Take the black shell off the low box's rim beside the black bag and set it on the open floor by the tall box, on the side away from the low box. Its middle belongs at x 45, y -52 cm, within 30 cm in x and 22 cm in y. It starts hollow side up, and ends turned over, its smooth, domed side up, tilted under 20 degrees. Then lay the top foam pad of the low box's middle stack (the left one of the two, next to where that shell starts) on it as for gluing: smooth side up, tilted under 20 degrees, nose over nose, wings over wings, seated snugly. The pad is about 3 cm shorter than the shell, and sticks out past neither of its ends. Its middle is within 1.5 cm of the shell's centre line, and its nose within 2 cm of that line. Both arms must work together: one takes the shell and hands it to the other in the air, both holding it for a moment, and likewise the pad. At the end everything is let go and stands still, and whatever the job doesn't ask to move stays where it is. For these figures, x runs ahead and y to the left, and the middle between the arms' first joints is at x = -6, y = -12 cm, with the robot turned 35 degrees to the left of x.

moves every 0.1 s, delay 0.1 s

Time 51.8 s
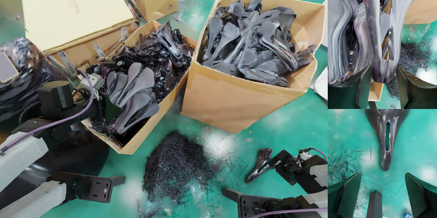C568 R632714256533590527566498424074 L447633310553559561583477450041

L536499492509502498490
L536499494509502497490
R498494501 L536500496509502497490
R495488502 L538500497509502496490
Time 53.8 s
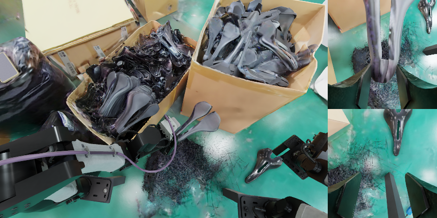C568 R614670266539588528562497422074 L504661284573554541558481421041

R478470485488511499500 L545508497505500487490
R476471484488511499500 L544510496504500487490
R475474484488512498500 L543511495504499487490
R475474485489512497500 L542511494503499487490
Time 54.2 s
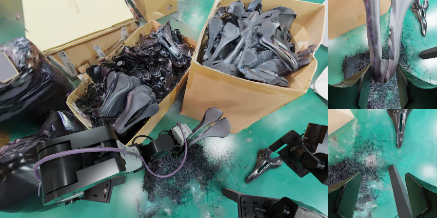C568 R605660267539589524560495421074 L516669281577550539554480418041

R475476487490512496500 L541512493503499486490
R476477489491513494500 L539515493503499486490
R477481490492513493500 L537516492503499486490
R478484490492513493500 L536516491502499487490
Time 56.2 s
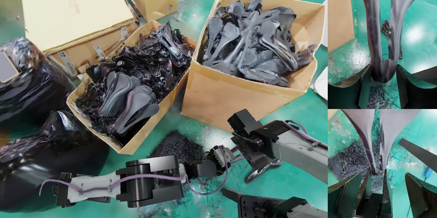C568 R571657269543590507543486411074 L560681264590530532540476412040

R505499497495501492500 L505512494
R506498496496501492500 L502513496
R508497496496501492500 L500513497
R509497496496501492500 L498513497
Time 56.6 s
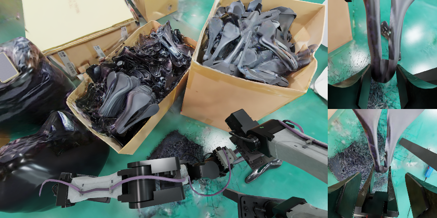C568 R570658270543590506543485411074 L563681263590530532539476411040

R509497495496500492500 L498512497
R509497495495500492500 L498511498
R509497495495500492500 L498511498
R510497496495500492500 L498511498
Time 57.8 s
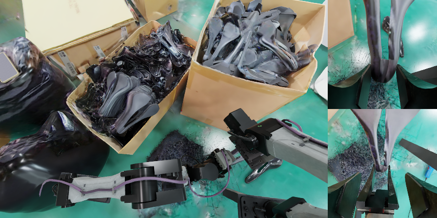C568 R570658270545589506542484411074 L561686263589532533541478412040

R507498494497500495500 L503494500
R506498495497500496500 L503494500
R505499496497500497500 L503494500
R504498496498500498500 L503494500
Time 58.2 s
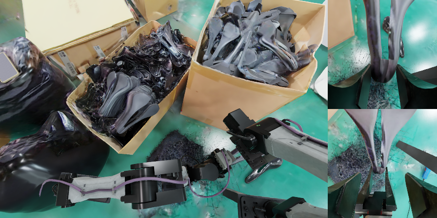C568 R571657270548588504542482411074 L561686263589532534542478412040

R504499496498500498500 L503495500
R504499496498500498500 L502496500
R504499496498500498500 L501497500
R504499496498500498500
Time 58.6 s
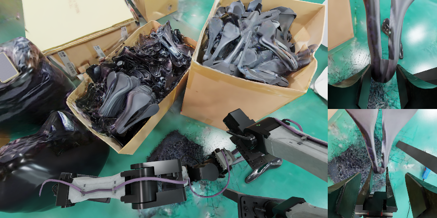C568 R571657270548588504542482411074 L562685263589531534541477412040

R504499496498500498500
R504499496
R503499497
R502499498
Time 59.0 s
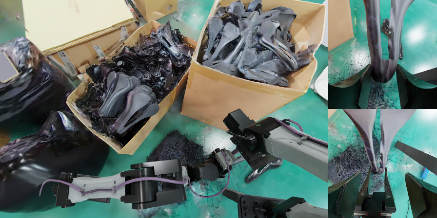C568 R571657269548587504542480411074 L562685263589530534541477412040

R502500499
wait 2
R500506499499500501500
R500512499498501503500
R499522498497501506500
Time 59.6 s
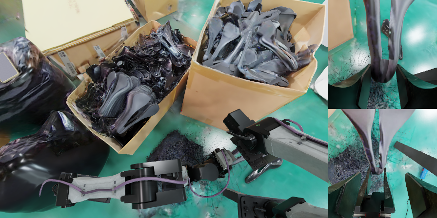C568 R572657269549587503542479411074 L562685263589530534541477412040

R497530499497501509500
R495538498496502512500
R492541499496501515500
R490532501498500514500
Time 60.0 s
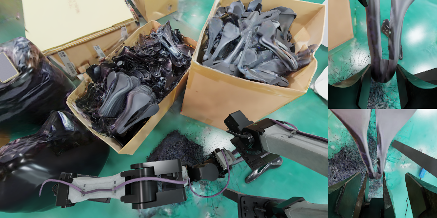C568 R573665267547588497540476411074 L562685263589530534541477412040

R490528503500500514500
R489525504501499513500
R491526502500500512500
R492520500499500510500
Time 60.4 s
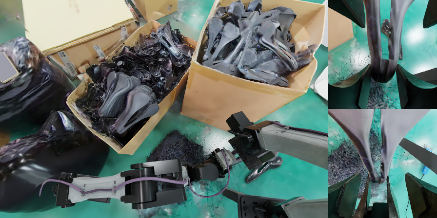C568 R573672268540591495540477411074 L562685263589530534541477412040

R493517501500499509500
R493515501500499508500
R494516499500499508500
R495516498499500507500
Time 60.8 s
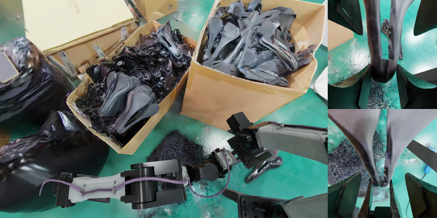C568 R573676268538593494541478411074 L562685263589530534541477412040

R495512498500500507500
R496512499500500507500
R496512499500499506500
R496512498500499506500
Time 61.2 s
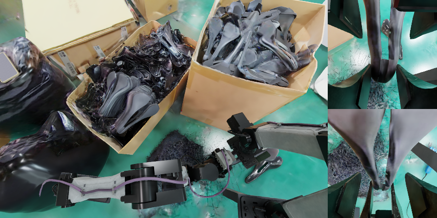C568 R573679268536593494540479411074 L562685263589530534541477412040

R496510497500499506500
R495507497500499506500
R495506497500500506500
R495506497499500506500
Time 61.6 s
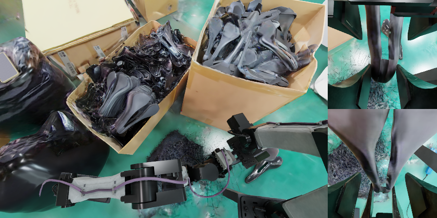C568 R573680269536593495541479411074 L562685263589530534541477412040

R495506496499500506500
R495505496499500505500
R495505497499499505500
R495505497499499505500
R495505497499499505500
R495505497500500505500
R495505497500500505500
R496504497500500505500
R496504497499500504500
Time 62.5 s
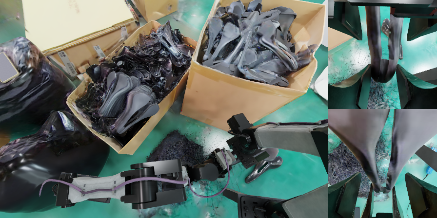C568 R573681268535593494541479411074 L562685263589530534541477412040

R497503497499500504500
R497503497499500504500
R497503498500500504500
R497503498500500504500
R497503497500500504500
R497503497500500504500
R497503497500500504500
R496503498500500504500
R496503498500500504500
R497503498500500504500
R497503498500500504500
R497503498500500504500
R497503498500500503460
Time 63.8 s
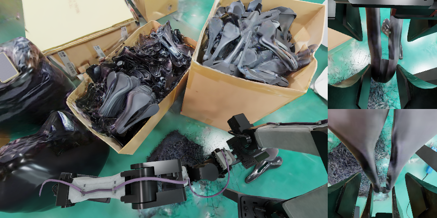C568 R573681268534594494541479411074 L562685263589530534541477412040

R497502498500500503460
R497502498500500503460
R497502498500500503460
R497502498500500503460
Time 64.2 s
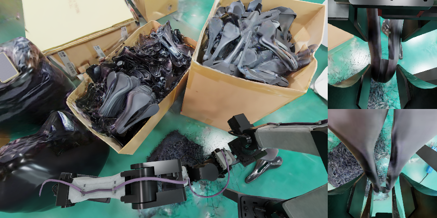C568 R573681268534594494541480411054 L562685263589530534541477412040

R497502498500500503460
R497502498
R497501499
R498501499
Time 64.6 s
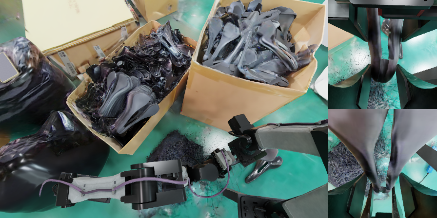C568 R572681268533594494541480411054 L562685262589531534541477412040

L501499501
L501499501
L501498501
L501498501
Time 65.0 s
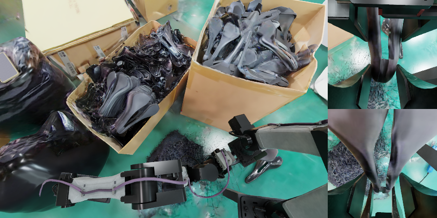C568 R572682268532594494542480411054 L562685262589531533541477412040

L501498501
L501498501
L501498501
L501498501
L502498501
L502498501
L502498500
L502498500
L502498500
L502498500
L502498500
L502498501
L501498501
L502498501
L502498500
L502498500
L502498500
L502498500
L502498500500500499531
L502498500500500499531
L502498501500500499527
R503499502
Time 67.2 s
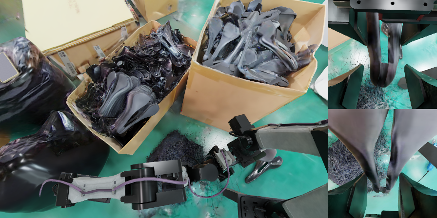C568 R571682267529595494542481411054 L562685262589530534541476412069

R504499502501500497490
R504499502501500497490
R504499502501500497490
R504499502501500497490 L494499497
R504499502501500497490 L487497495
R504499502501500497490 L476494493
R504499502501500497490 L469489493
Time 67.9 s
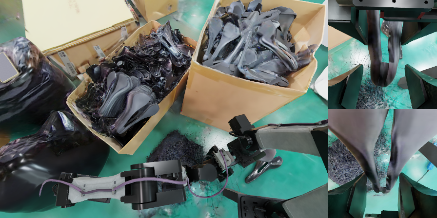C568 R571682267529596493543481412054 L560685262589531533541477412070

R509504502500500497490 L467478494
R513509501499499498490 L469470495500500496500
R519516499498498499490 L469469497501500496500
R523523497497498500490 L470471499501500496500
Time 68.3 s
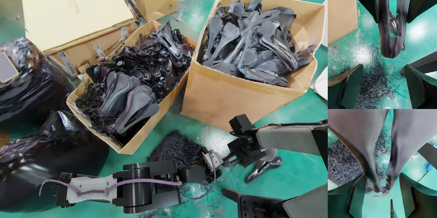C568 R572682267530595493543480412054 L548683261588533533542477412070

R527530494496497501490 L474476501501500497500
R529533495497495503490 L478480502
R529535497498494504490 L487485502
R529535498499493504490 L493489502
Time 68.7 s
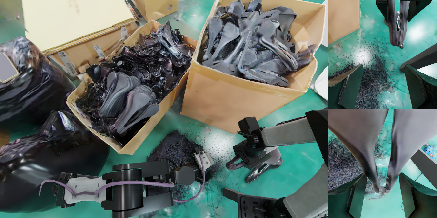C568 R581690264528595487542475413054 L540677260589531533541477412070

R528536499500492504490 L496493503
R528536498500492505490 L496495502
R528536498500492505490 L496495502
R528535499501493505490 L495496502
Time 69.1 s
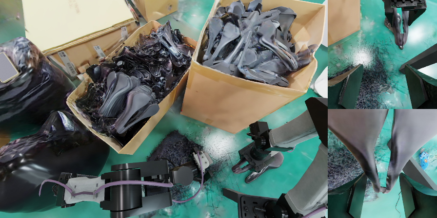C568 R590700260525595482546472415054 L540676260589530534541476412070

R528535504502492505490 L495496502
R529536505503492505490 L495496502
R529537504503492505490 L495496502
R528537501503492505490 L495496502
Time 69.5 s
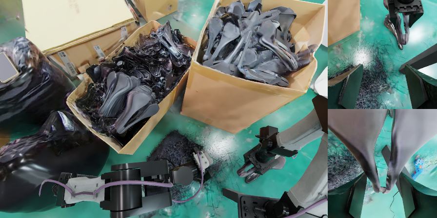C568 R599710257522596480550472418054 L539676260589530534541476412070

R527537499503492505490 L497496502
R527537499503492505490 L498497501
R527537498503492505490 L498497501
R527537498503492505490 L498498500
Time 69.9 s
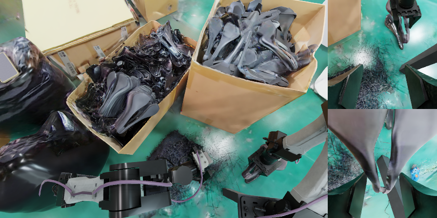C568 R609720255519596480553473420054 L539675260589530534542476412070

R526537496503492505490 L498498500
R525537495503492505490 L498499500
R524537493503492505490 L498499500
R524537493503492506490
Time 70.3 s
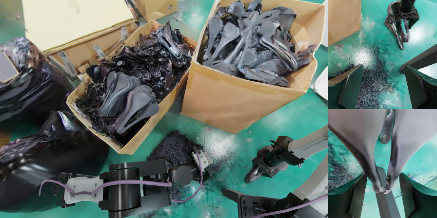C568 R618730253517597481558474422054 L539675260589530534542476412070

R521538493504493505490 L499499500
R518538493504493505490
R510539493503494505490 L499499500
R506541495503494504490 L499499500
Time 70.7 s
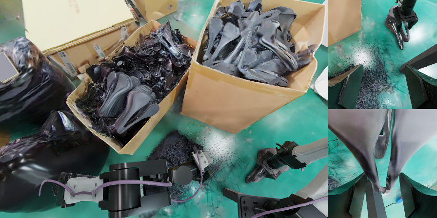C568 R627740250515597482561477425054 L539675260589530534542476412070

R501540497503495504490 L499499500
R497536498503497503490 L498499500
R495528498503498503490
R494524498503499503490
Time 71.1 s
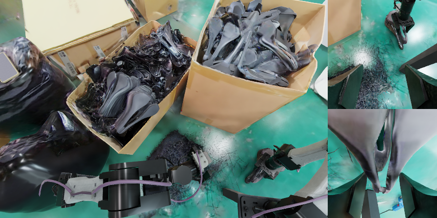C568 R629750250514597482565477427054 L539675260589530534541476412070

R494522498503500503490
R493521498503500503490
R492518497503500503490
R490517496502500503490
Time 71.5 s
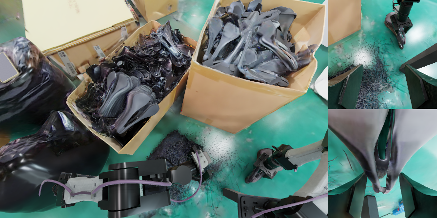C568 R630755250515597483565478428054 L538675260589530534541476412070

R491517497502501503490
R492517497503501503490
R491517496502501503490
R490516495502501503490
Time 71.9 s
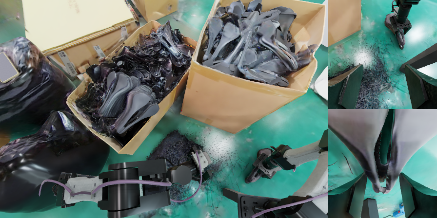C568 R630757250515598484565478428054 L538675260589530534541477412070

R490514496502500503490
R489511495502500503490
R490510496502501503490
R491510496502501503490
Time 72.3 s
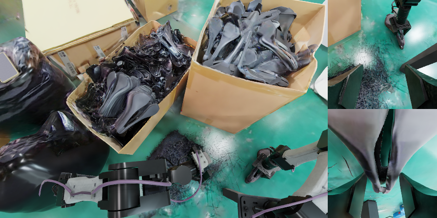C568 R630759250515598484565478428054 L538675260589530534541477412070

R491509496502501503490
R490509496502501503490
R490509496502500503490
R490509496502500503490
R490509496502501503490
R490509495502501503490
R490509496502500503490
R490509496502501503490
R490509496502501503490
R490509496502500503490
R490509496502500503490
R490509496502501503490
R490509495502501503490
R490509496502500503490
R490509496502500503490
R490509496502501503490
R490509495502501503490
R490509496502500503490
R490509496502500503490
R490509496502501503490
R490509495502501503490
R490509496502500503490
R490509496502500503490
R490509496502501503490
R490509496502501503490
R490509496502501503490
R490509496502501503490
R490509496502500503490
R491508496502500503490
R496505499
R500503502
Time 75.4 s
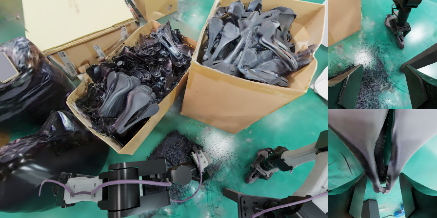C568 R627760249512598483566480427054 L538675260589530534541477412070

R501503502
R501503502
R503503503
R505502505
R505502505
R505501505
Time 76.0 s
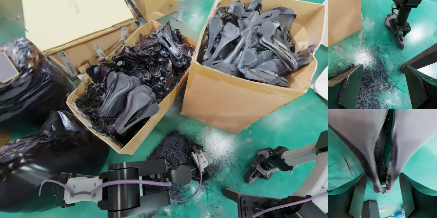C568 R628760249513598484565480427054 L538675260589530534541477412070

R502501503
hold
hold
R498501499
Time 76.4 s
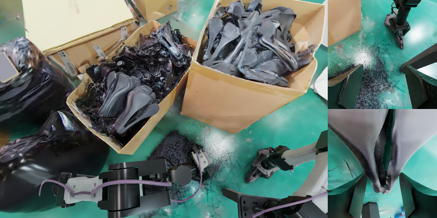C568 R629761251514598485565480427054 L538675260589530534541477412070

R498501499
hold
hold
hold
R499500500500500501523
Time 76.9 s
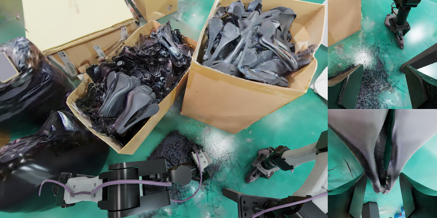C568 R629761250513598485566480427054 L538675260589530534541477412070

R499500500500500501523
R498500499500500500520
hold
hold
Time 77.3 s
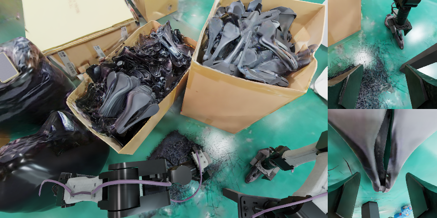C568 R629761250512598485566481427076 L538675260589530534541477412070

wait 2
R501494501
R501487501
R502477502502500498500
R509467508504500496500
R522455519509499490506
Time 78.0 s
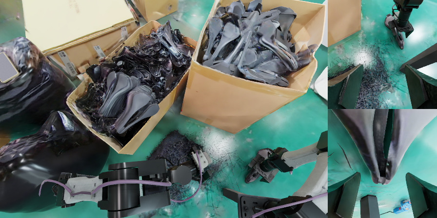C568 R624758246508598482566481428076 L538675260589530534541477412070

R532448527513498485506
R535443529516497482506
R535443529518496480500
R534447529518496479500
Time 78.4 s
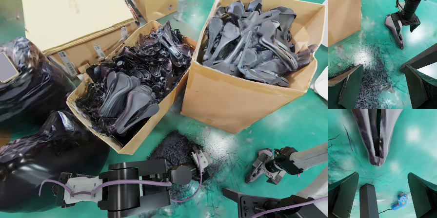C568 R626742248516598489566481428083 L538675260589530534541477412070

R534450529519496479500
R534456529518496480500
R533459528517496481500
R531470526513498485500
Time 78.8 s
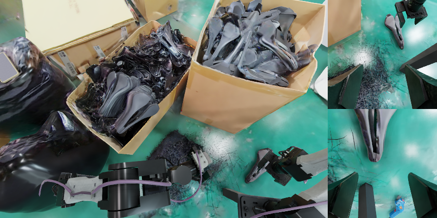C568 R629729250528596500566481428084 L538675260589530534541477412070

R527479523510498488500
R524486520508499490500
R519488516507499492500
R518489515506500493500
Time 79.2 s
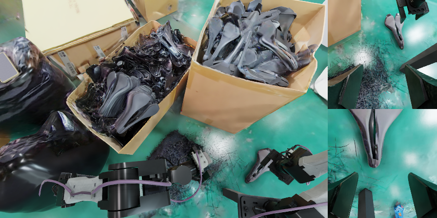C568 R632726253534594506566481428084 L538675260589530534541477412070

R516489514506500494500
R516489513506500494500
R515489513505500494500
R516489513505500494500
R515489513505500494500
R515489513505500494500
R516489513505500494500
R515489513505500494500
R515489513505500494500
R516489513505500494500
R515489513505500494500
R515489513505500494500
R515489513505500494500
R515489513505500494500
R515489513505500494500
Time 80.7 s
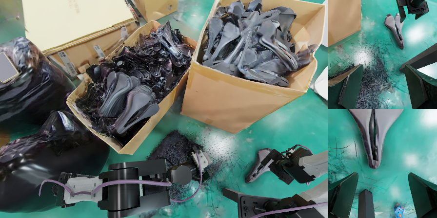C568 R632726253534594507566481428084 L538675260589530534541477412070

R514490512505500494500
R511493509504500496500
R506496505502500498500
R502498502
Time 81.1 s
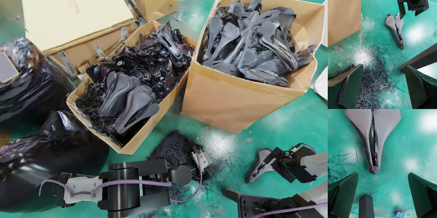C568 R635724256538592510565481427084 L538675260589530534541477412070

R502499502
R502499502
R502499502
R502499502
R502499502
R502499502
R502499502
R501499502
R501499501
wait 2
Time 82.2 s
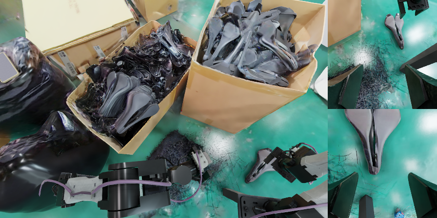C568 R636723256539592510565481427084 L538675260589530534541477412070

hold
hold
hold
hold
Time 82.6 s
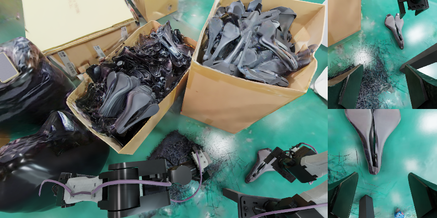C568 R636723256539592510565481427084 L538675260589530534541477412070

done
